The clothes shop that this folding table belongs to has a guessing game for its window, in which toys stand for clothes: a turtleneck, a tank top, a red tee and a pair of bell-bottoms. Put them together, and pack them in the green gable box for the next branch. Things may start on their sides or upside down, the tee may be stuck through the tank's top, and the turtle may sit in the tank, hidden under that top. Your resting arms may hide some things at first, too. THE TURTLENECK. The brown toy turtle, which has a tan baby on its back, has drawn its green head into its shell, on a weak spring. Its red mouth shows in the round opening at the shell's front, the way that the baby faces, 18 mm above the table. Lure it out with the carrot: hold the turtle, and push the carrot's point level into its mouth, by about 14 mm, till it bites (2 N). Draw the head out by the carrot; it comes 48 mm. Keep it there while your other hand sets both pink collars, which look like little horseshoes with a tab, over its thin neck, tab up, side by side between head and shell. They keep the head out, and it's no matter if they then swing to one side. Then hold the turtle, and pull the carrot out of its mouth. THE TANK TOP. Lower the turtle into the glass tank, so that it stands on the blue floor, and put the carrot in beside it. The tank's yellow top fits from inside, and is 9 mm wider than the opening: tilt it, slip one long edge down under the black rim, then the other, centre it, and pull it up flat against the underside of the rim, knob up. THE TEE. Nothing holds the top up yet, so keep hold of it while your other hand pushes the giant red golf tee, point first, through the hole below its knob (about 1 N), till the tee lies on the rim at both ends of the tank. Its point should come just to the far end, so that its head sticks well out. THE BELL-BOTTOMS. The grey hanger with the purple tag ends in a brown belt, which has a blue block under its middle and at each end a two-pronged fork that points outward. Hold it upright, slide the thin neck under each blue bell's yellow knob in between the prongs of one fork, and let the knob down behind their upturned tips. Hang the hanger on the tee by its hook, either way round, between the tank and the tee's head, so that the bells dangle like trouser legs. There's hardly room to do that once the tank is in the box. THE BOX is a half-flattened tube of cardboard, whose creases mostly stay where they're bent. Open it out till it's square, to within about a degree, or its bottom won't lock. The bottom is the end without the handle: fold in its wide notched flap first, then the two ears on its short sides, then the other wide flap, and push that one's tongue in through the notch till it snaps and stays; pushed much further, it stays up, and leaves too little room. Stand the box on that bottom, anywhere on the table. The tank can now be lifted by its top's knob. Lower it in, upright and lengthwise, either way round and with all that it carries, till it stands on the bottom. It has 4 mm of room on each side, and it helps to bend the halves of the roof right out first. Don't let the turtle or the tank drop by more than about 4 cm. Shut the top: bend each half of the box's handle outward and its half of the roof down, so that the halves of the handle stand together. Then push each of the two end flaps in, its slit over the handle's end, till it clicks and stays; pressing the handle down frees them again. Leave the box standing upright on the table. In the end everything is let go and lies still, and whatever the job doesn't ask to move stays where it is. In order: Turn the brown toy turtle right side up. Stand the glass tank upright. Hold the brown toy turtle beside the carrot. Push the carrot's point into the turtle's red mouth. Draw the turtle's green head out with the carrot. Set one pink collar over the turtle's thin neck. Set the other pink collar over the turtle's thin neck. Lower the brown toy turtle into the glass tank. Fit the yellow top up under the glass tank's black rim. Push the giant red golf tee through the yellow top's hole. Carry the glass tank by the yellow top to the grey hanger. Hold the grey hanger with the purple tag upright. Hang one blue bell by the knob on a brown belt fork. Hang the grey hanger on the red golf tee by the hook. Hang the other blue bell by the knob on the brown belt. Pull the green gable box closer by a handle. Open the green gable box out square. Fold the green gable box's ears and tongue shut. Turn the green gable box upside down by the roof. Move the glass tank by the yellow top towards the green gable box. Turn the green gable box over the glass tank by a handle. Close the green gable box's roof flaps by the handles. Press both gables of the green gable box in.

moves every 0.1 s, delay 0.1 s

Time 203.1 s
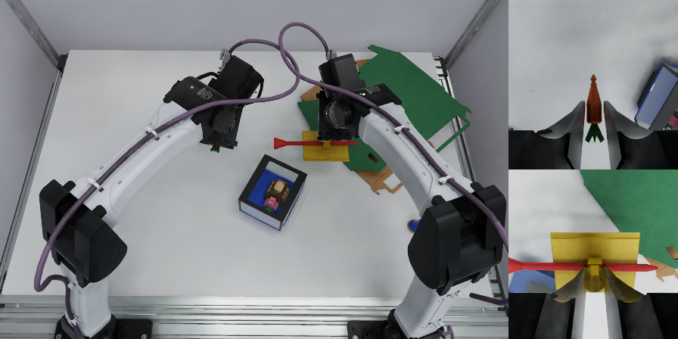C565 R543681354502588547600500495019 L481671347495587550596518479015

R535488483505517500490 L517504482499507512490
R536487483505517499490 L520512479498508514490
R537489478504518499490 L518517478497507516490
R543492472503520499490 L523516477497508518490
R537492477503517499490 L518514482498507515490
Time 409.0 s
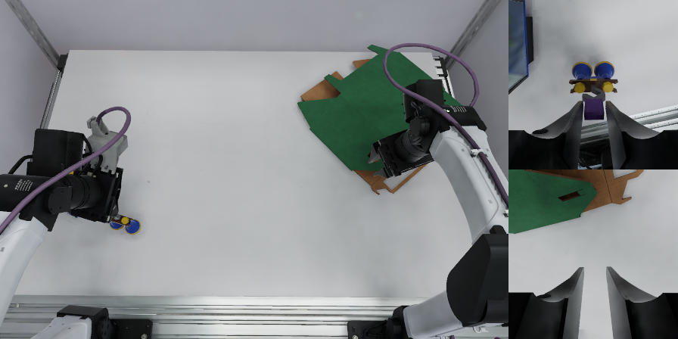C565 R570682339510597523536518408026 L422676310511592539595501470020

R554498524506492478500 L461506491497512498490
R554497525506492478500 L462505493497512498490
R556496526507492477500 L464504496497512497490
R558495526507492477500 L467500500499511497490
R556494525507492477500 L472499501500511497490
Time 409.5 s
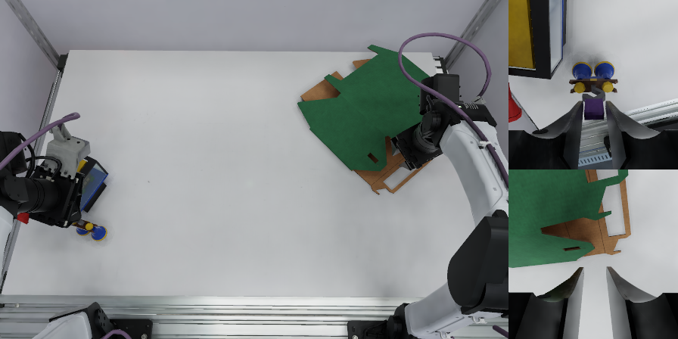C565 R585684346527592529547514413026 L403677308512593535594501466020

R557495525507493477500 L480499502501510497490
R557495526507493477500 L486500503500508496490
R555496524506493477500 L491500503500507496490
R553497522505494478500 L493500504500505496490
R549498518505494479500 L495501503500504496490
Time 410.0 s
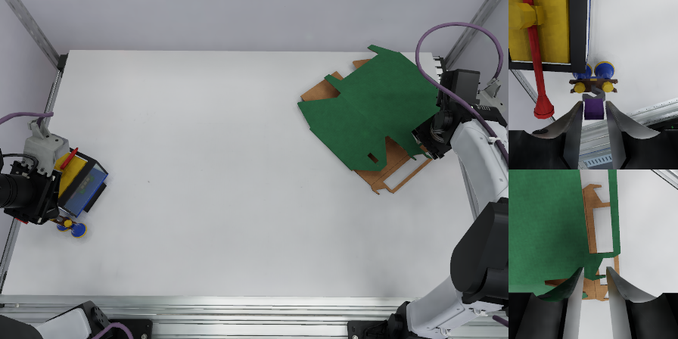C565 R601684355542582538557509418026 L394677310513593535592502460020

R544498515504495481500 L497501502500503495490
R539499511503496484500 L498501501500503495490
R533501508502498486500 L500501500500502495490
R528502505501498488500 L503500499500502495490
R525503502501499489500 L505500498500502495490
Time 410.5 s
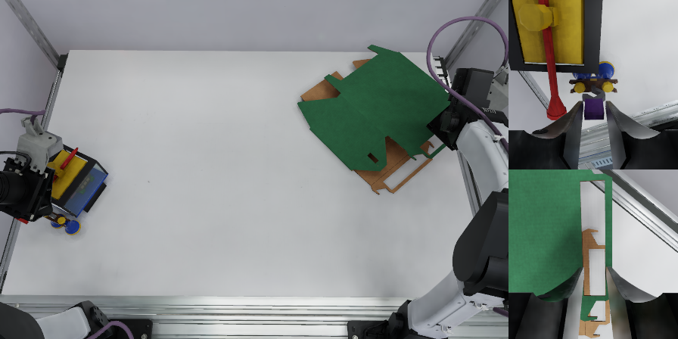C565 R611684361550574545562505422026 L392677312513593535591502459020

R523503501500500490500 L506500498500502495490
R523503500500500491500 L506501498499501495490
R522503500500500491500 L506501497499501495490
R522502500500500492500 L505501497499501495490
R520502499500501492500 L506501497499501495490
